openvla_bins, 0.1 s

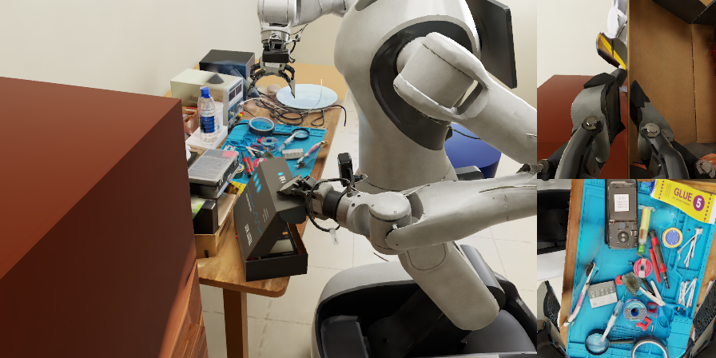R 6 -223 1364, -7 100 -1, -100 -7 6, 121. L 36 22 1069, -78 -25 58, 17 81 57, 2. Camera 786, 0 -84 -54

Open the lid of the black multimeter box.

127 130 127 130 126 126 255 125 126 126 130 131 123 1
